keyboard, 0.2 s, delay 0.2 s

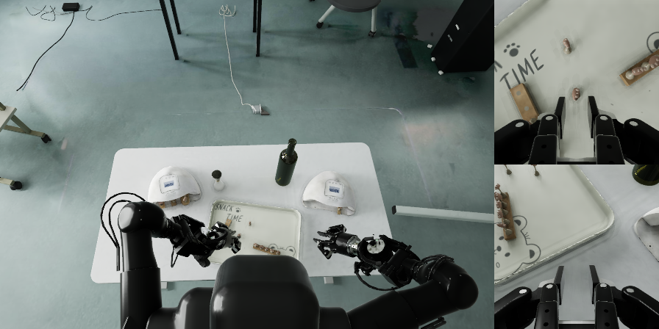R 268 1143 295, -52 76 38, 59 0 81, 29. L -48 1173 309, 37 88 30, 63 0 -78, 25. Camera 1235, 0 88 47, 100 0 0

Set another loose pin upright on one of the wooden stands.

L> d6 f14 w5
